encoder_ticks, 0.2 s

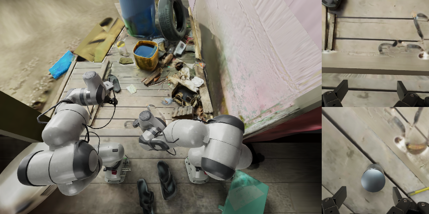R joints 9 -9 57 -154 18 148 5, 174 60 118, -1 1 -100, 71 -71 -1, 84. L joints 7 -29 0 -155 2 126 5, 359 356 239, 0 1 -100, 1 -100 -1, 88. Camera -121 -25 1167, 45 0 -89, 0 -100 0
2149,1940,2702,291,2255,3729,2101,84,2129,1718,2047,282,2071,3478,2101,88

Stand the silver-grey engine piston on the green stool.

2081,2064,2734,279,2058,3823,2236,85,2129,1718,2047,282,2071,3478,2101,88
